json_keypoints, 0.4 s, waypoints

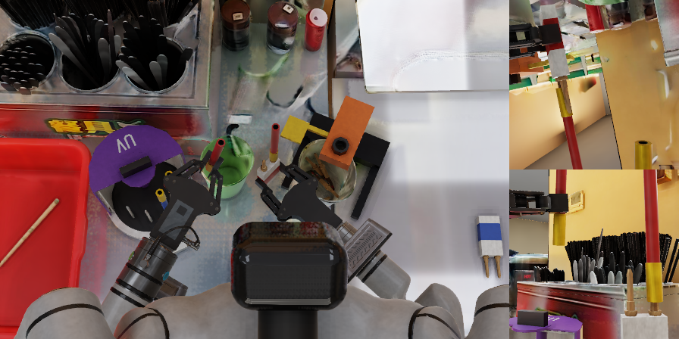R 290 7 167, 70 72 0, 72 -70 0, 37. L 262 96 320, 86 -51 8, 48 85 19, 11. Camera -62 38 1220, 33 0 -95, -1 -100 0
{"right": {"points": [206.3, -79.2, 166.8, 269.3, 26.9, 166.6, 310.5, -13.0, 166.7]}, "left": {"points": [158.6, 156.4, 310.4, 269.1, 108.9, 323.4, 254.2, 82.7, 317.5]}}

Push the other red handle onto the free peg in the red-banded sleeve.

{"right": {"points": [206.4, -79.0, 166.6, 282.7, 14.1, 166.7, 297.1, 0.2, 166.8]}, "left": {"points": [182.9, 109.8, 319.6, 285.3, 48.0, 333.8, 273.7, 31.7, 332.4]}}
